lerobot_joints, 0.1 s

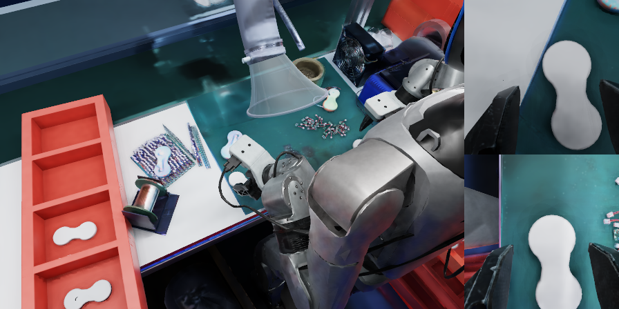R joints -10 -63 32 -26 3 28 58, 171 -146 47, -2 43 -90, 100 0 -2, 44. L joints 13 12 -4 -45 -65 60 73, 193 167 43, 54 25 -80, 41 -91 -1, 45. Camera -83 324 642, 49 -23 -84, -43 -91 0
{"right_j1.pos": -9.9, "right_j2.pos": -62.5, "right_j3.pos": 31.6, "right_j4.pos": -25.7, "right_j5.pos": 2.6, "right_j6.pos": 27.7, "right_j7.pos": 58.3, "right_grip.pos": 54, "left_j1.pos": 12.7, "left_j2.pos": 12.1, "left_j3.pos": -4.4, "left_j4.pos": -45.0, "left_j5.pos": -64.8, "left_j6.pos": 59.7, "left_j7.pos": 73.4, "left_grip.pos": 54}

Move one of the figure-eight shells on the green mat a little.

{"right_j1.pos": -14.0, "right_j2.pos": -62.3, "right_j3.pos": 34.8, "right_j4.pos": -23.6, "right_j5.pos": -0.8, "right_j6.pos": 26.8, "right_j7.pos": 60.7, "right_grip.pos": 53, "left_j1.pos": 11.3, "left_j2.pos": 9.5, "left_j3.pos": -5.2, "left_j4.pos": -43.6, "left_j5.pos": -64.5, "left_j6.pos": 59.3, "left_j7.pos": 75.4, "left_grip.pos": 53}
